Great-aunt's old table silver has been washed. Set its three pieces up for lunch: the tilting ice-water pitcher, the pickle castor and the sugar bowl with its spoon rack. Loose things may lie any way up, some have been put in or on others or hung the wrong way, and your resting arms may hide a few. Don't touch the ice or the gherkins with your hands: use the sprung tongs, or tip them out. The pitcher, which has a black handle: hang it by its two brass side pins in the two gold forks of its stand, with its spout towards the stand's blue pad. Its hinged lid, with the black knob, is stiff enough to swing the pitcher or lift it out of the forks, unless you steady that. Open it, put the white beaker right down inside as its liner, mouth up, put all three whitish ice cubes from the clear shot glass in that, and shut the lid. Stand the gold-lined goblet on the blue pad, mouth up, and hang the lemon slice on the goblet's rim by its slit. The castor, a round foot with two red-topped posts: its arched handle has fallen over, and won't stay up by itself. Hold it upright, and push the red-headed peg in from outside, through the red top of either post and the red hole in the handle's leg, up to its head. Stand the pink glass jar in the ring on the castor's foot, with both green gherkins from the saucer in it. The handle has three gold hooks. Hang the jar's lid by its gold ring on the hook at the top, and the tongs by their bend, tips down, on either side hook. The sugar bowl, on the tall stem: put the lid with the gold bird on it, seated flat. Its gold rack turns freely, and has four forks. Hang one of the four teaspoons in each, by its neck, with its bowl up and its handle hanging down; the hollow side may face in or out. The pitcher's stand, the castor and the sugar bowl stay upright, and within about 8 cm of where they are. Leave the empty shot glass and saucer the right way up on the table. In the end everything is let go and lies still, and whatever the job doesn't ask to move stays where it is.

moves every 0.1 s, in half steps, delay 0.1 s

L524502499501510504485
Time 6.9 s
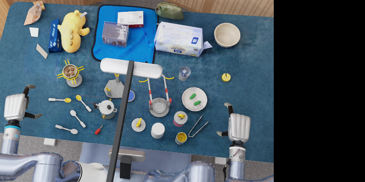C571 R583833336449572547525460588106e603765259 L394827356580547537478466592104e365753287

L548506500499520508485
L568508499497526508480
L572508499497528510487
L554506499499522508494
L556506497499524508486
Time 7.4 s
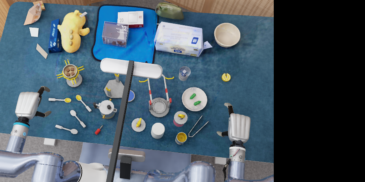C571 R583833336449572547525460588106e603765259 L407828356582553522497466594076e366753291

L566508498497528510486
L558504499499522506495
L554506499499522508487
L564508498497526510486
L558504497497524508494
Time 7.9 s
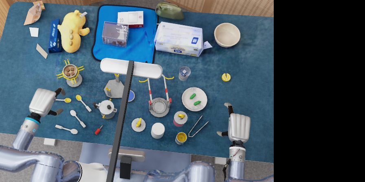C571 R583833336449572547525460588106e603765259 L421830356580560504520468593050e367753297

L556506497499522508488
L564508500499526510487
L556504499499522506495
L557504501499522508500
L564508500497526510500
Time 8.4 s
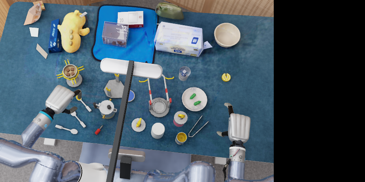C571 R583833336449572547525460588106e603765259 L436832355574566487541472587033e370751305

L568504499499528508500
L561506500499524510500
L554506499499522508500
L554502499499520506500
L544504500499518508500
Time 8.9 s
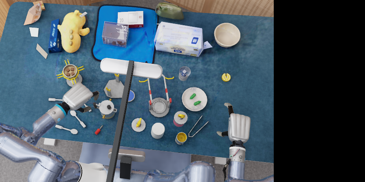C571 R583833336449572547525460588106e603765259 L451833355564572472560477576033e374749314

L542504499499516506500
L536506499499514504500
L534506500499514504500
L529510502501512504500
L524510501501508504500
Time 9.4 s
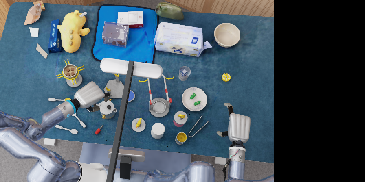C571 R583833336449572547525460588106e603765259 L460835355556574463571481568033e379749321

L514508500
L510506501498504500500
L510510499
L510510501502504502500
L508510501
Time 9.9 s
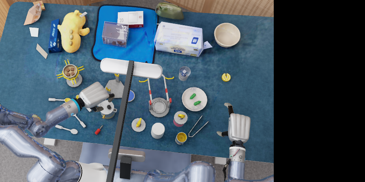C571 R583833336449572547525460588106e603765259 L464838355553575460574482565033e381750323

L506512501500502502500
L504510501
L502504502
hold
hold
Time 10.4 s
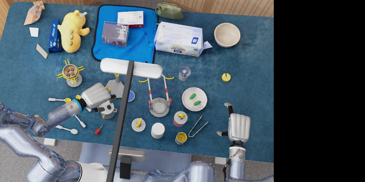C571 R583833336449572547525460588106e603765259 L465839355551576460575483564033e382753325

hold
L504508503
L509518505500502500500
L506520503
L504518499
L500518498
L498518498
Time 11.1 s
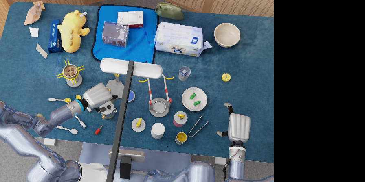C571 R583833336449572547525460588106e603765259 L466843356551576459576483563033e382756326

L498512500
L500512498
L498514498
L498514498
L498512500500500500485
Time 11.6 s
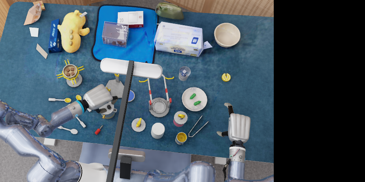C571 R583833336449572547525460588106e603765259 L466847356551576459576483563033e383759326

L500510498500500500485
L500506498500500500478
L500502498500500500485
L498502500500500500488
L498502500500500500488
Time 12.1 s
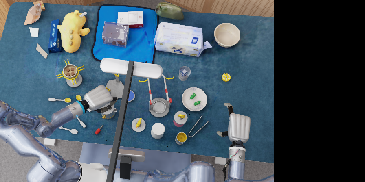C571 R583833336449572547525460588106e603765259 L466848356551576459576483563016e383761326

L498502500500498500488
hold
hold
hold
hold
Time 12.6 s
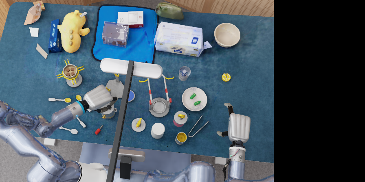C571 R583833336449572547525460588106e603765259 L466848356551576460575482563016e383760326

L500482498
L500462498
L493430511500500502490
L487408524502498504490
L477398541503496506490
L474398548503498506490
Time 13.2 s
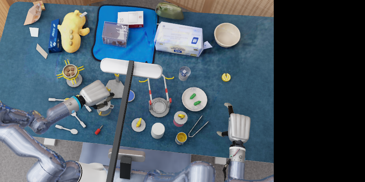C571 R583833336449572547525460588106e603765259 L463835358550576459575486565010e383746324

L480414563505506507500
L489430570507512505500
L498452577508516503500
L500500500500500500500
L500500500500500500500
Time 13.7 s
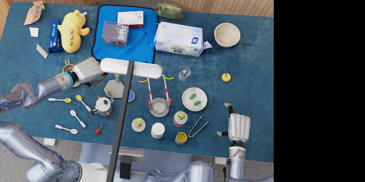C571 R583833336449572547525460588106e603765259 L458818372547579459577487562000e387728320

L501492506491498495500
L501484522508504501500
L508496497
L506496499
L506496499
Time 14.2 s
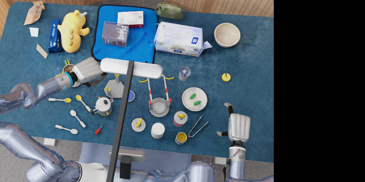C571 R583833336449572547525460588106e603765259 L458818373547578458576488563000e387728320

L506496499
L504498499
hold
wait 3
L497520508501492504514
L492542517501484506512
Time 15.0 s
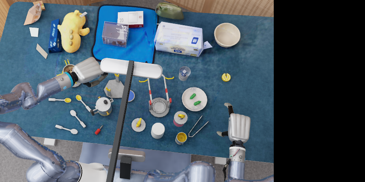C571 R583833336449572547525460588106e603765259 L458818373547578459576487563000e387729321

L492556519495472505518
L497556521495464505514
L506544515488460502518
L510532513486460500513
L514522514488460500508
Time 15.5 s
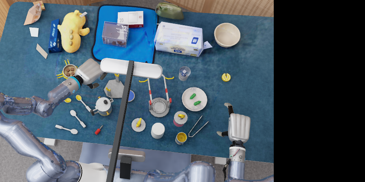C571 R583833336449572547525460588106e603765259 L458831379552580471556493582024e391737328

L515520510486462500500
L513516506486462502500
L512514502488464503500
L511512489489464507500
L510510481489464507500
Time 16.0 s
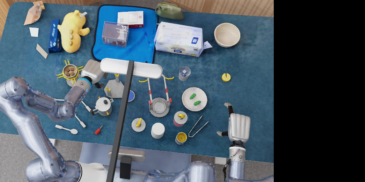C571 R583833336449572547525460588106e603765259 L461834380558579480529503596024e405737337

L510504468489468509500
L505502459489472511500
L505498457493480511500
L501498460495486509500
L500500466497490506500
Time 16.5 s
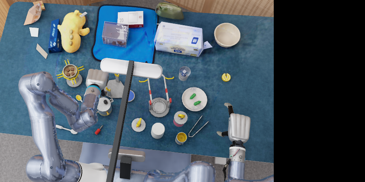C571 R583833336449572547525460588106e603765259 L463835371555582487505512599024e424737342

L500502468497490506500
L500504472497492506500
L503506477497494504500
L500504488
L501506492500496502500
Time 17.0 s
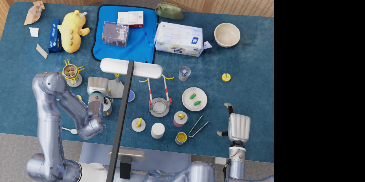C571 R583833336449572547525460588106e603765259 L463836364552584488497516599025e432738342

L501506492500496502500
L503508490498496502500
L501508496
L503510496
L502508498
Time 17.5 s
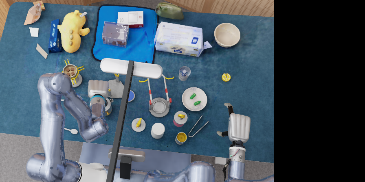C571 R583833336449572547525460588106e603765259 L463839361551585488494517598025e435740343

L498504502
L499500504
hold
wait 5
L498510500500498502500
L496520501498496502500
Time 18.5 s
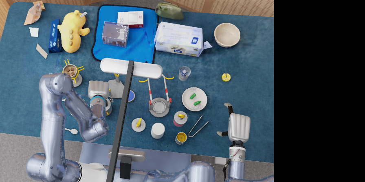C571 R583833336449572547525460588106e603765259 L463840361551585489494516598025e436742343

L498522498
L498520498
L500520498
L498518498
L498512498
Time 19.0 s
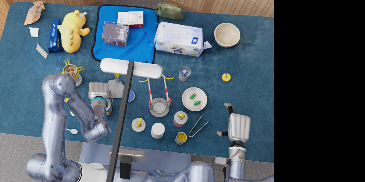C571 R583833336449572547525460588106e603765259 L463844361551586489492517598025e437746344

L500510500
L500512500
L500512498
L498510498500500502488
L500510500500500500488
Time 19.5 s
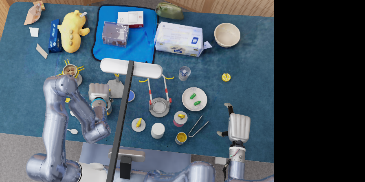C571 R583833336449572547525460588106e603765259 L463847361550586489492517598025e438749344

L500506500500500500478
L500502498500500500483
L500502498500500500488
L500502498500500500488
L500502498500500500488
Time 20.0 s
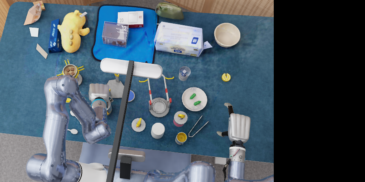C571 R583833336449572547525460588106e603765259 L463848361551586490492516598016e438750344

hold
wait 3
L498492498
L498484496
L500476500
L504474503
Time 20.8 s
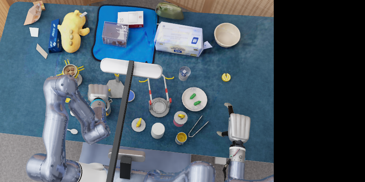C571 R583833336449572547525460588106e603765259 L462847360550586489492517598016e437748344

L501460510500504500490
L498448514498506502490
L494434529500510502490
L490428534499516504490
L483424540499518504490
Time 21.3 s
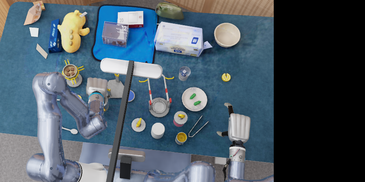C571 R583833336449572547525460588106e603765259 L460835364546587484498519598016e430735341

L483424542497520504490
L483426544499524504490
L488426550500526500490
L494444547502530498490
L500460544503532494490
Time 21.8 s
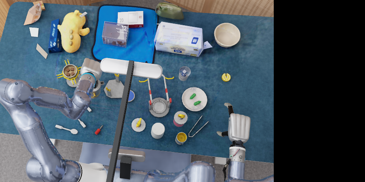C571 R583833336449572547525460588106e603765259 L455818375536589473519521596016e411718329

L507486535505536491490
L508500533506534487490
L515518524506536487490
L517524524508536487490
L517534522507536489490
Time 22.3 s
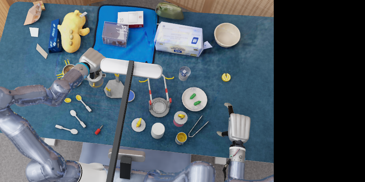C571 R583833336449572547525460588106e603765259 L457818382535587465549515586016e398722324

L515536522505534491490
L511534521502528498490
L508532517500524500490
L506528515498520502490
L504528514496514502490
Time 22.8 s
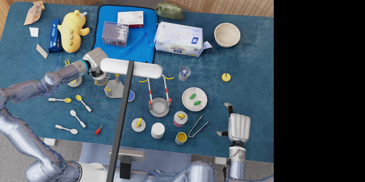C571 R583833336449572547525460588106e603765259 L459828387528586458570512571016e391735328

L505514509500508502490
L505512505500508502490
L503514508498508502490
L501510508500506502490
L505508507500506502490
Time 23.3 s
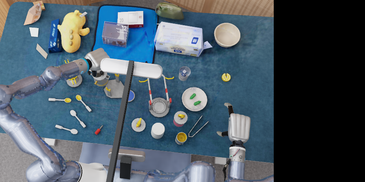C571 R583833336449572547525460588106e603765259 L459833389523586454574515565016e393739331

L507508507500506502490
L505508507500506502490
L504502503
L508498503
L512498500
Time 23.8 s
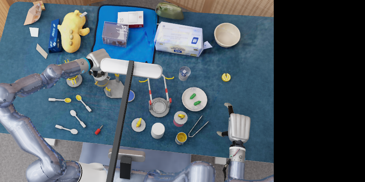C571 R583833336449572547525460588106e603765259 L460835389520586452577517562016e394741333

L512498498
L508498499
L504496503
L502496504
L502496504
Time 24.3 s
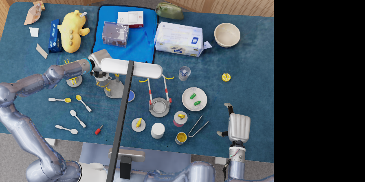C571 R583833336449572547525460588106e603765259 L462836389520586452577516562016e395741333

L502496504
L502496504
L502496504
L502496502
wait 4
R479502511495494509484 L515500492
R459504523490488517484 L530500484
R442504534487484524480 L534502480
